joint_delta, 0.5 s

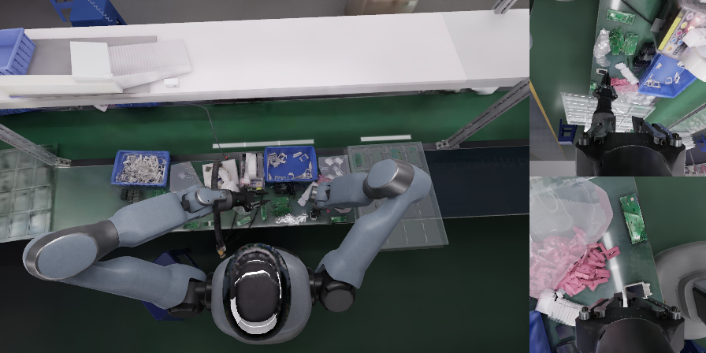R joints -112 -62 36 122 -97 21 5, 302 -258 13, 0 0 -100, -97 25 0, 7. L joints 80 55 -53 -137 68 1 -15, 309 -37 299, 18 -74 -64, 97 23 0, 27. Camera 66 -18 1287, 31 -1 -95, -5 -100 0

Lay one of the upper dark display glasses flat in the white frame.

R523503511503550519506524 L500500500500500500500499
